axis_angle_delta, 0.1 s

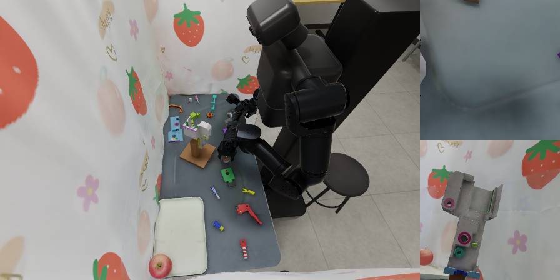R 155 -103 141, 74 62 26, 31 3 -95, 48. L 188 77 36, -1 -2 -100, -95 33 0, 40. Camera 323 575 956, -5 -56 -83, -100 10 0

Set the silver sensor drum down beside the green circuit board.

right position: 0.0 0.0 0.0; gripper: 4.8
left position: 0.2 -0.1 -0.8; rotation: 0.14 -0.81 -0.57 0.7; gripper: 0.0
